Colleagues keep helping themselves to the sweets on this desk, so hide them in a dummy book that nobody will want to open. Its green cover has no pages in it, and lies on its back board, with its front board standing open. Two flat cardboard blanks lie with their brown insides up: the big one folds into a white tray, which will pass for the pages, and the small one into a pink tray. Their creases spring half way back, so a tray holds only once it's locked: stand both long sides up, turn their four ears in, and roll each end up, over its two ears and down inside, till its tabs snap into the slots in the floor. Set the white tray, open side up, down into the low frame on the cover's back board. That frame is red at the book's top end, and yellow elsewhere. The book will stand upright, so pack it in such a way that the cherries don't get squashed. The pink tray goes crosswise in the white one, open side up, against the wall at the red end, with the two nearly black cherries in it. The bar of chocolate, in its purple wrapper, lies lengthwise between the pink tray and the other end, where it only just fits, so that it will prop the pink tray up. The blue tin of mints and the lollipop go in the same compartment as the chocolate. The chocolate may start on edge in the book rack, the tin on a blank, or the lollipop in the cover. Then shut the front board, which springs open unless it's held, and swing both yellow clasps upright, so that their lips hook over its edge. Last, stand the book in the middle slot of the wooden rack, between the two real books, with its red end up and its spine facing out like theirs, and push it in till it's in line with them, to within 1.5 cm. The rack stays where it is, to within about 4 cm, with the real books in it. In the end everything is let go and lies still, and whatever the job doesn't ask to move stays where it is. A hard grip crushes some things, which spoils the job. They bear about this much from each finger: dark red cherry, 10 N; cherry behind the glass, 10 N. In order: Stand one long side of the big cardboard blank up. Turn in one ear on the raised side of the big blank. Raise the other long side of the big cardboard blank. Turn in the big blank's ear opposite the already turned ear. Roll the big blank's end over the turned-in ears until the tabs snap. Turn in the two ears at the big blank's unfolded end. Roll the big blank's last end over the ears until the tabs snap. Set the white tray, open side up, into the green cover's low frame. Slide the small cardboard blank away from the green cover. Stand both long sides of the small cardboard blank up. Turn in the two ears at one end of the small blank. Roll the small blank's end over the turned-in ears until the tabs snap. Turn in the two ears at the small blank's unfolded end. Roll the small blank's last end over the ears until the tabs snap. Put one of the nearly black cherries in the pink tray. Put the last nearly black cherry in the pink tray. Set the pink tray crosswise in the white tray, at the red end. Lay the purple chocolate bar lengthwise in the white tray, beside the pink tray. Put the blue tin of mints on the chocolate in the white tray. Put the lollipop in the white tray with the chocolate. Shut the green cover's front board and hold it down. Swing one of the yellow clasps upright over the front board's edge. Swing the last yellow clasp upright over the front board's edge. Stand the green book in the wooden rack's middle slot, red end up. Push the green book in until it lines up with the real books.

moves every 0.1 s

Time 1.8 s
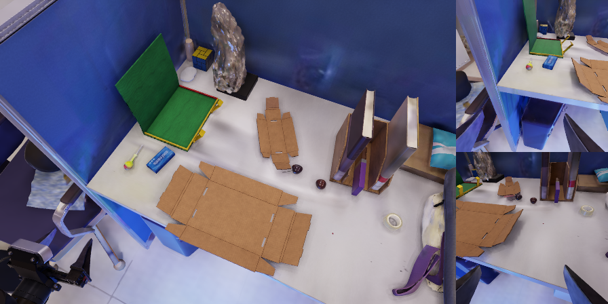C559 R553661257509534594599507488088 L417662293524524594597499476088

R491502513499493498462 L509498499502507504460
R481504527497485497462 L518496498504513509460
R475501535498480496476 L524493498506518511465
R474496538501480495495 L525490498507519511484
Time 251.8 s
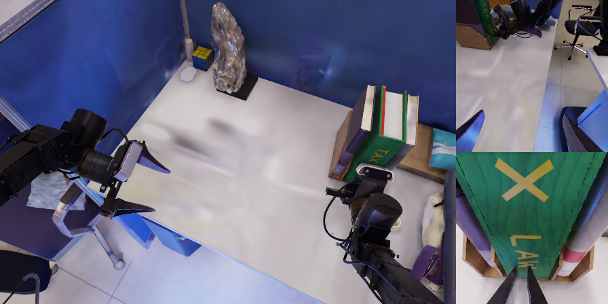C559 R587674334525538589596500473017 L468640311589540480479498402086

R492496476500500500540
R490490468500500500526
R490482468502500499507
R493484478
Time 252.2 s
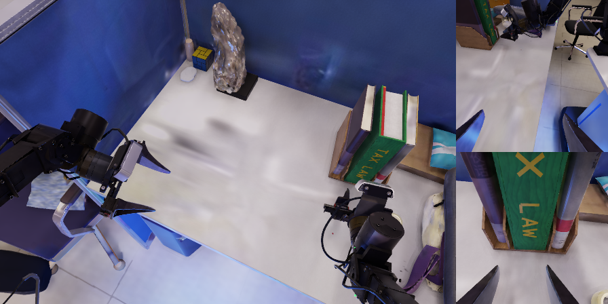C559 R583671323525539589596500473050 L468640311589540480479498402086

R493481475
R491476466
R489470460
R487472459
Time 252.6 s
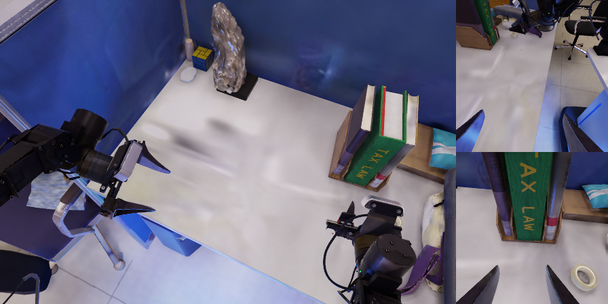C559 R580662310525536590596500473050 L468640311589540480479498402086

R492486474
R497497490
R499504498
hold
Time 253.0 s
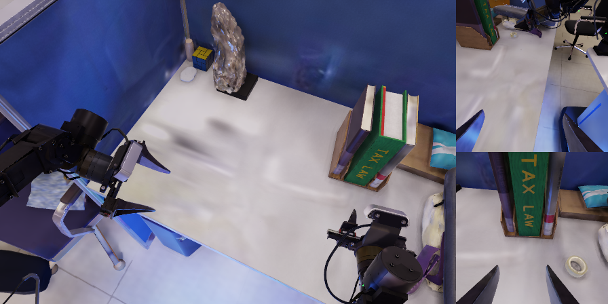C559 R579659305525537589596500473050 L468640311589540480479498402086

hold
hold
hold
hold
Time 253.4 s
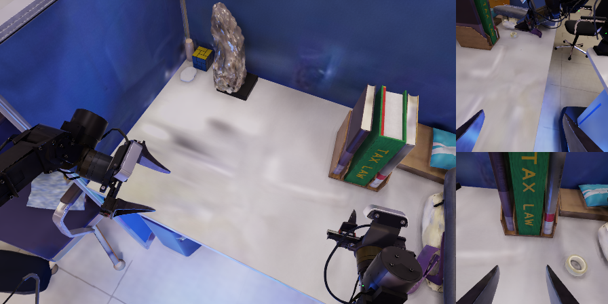C559 R579660305525538589596500473050 L468640311589540480479498402086

hold
hold
hold
hold
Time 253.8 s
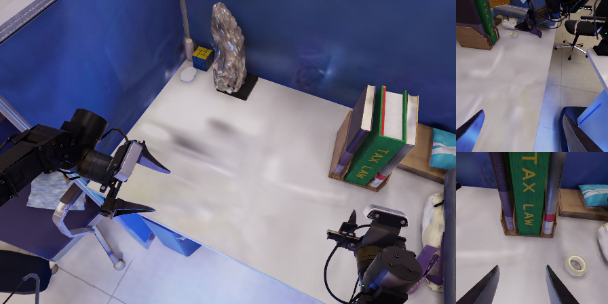C559 R579660305525538589596500473050 L468640311589540480479498402086

hold
hold
hold
hold
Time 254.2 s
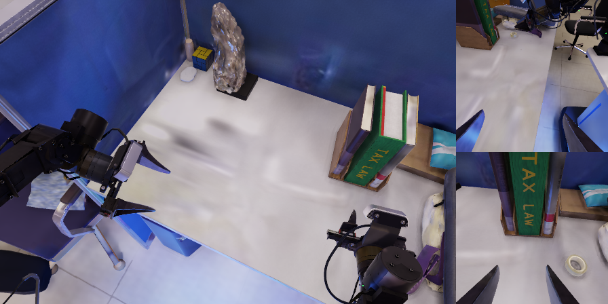C559 R579660305525538589596500473050 L468640311589540480479498402086

hold
hold
hold
hold
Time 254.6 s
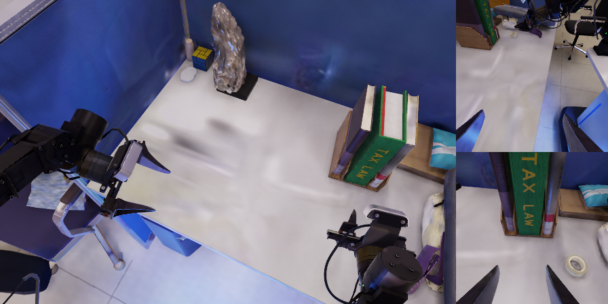C559 R579659305525537589596500473050 L468640311589540480479498402086

done
